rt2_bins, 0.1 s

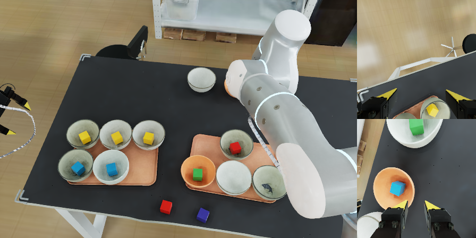R 844 -168 92, 26 11 -96, -87 -41 -28, 24. L 562 553 174, 25 -7 -97, 93 -25 26, 84. Camera 89 -15 940, 57 7 -82, 13 -99 0

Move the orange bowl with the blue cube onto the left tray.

0 130 127 128 128 128 128 178 128 128 128 128 128 128 1
